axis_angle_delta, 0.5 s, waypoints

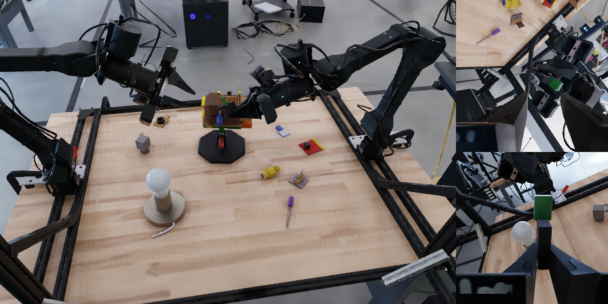R -35 -14 256, -5 95 -32, 92 -8 -39, 8. L -13 92 299, -17 -88 -44, 70 -42 58, 30. Camera -659 95 726, 72 -11 -69, -15 -99 0

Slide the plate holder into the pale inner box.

right position: 0.9 -0.1 1.1; rotation: -0.01 -0.06 1.00 13.2; gripper: 0.0
left position: 1.5 -1.1 1.7; rotation: 0.04 0.59 -0.81 13.0; gripper: 2.9
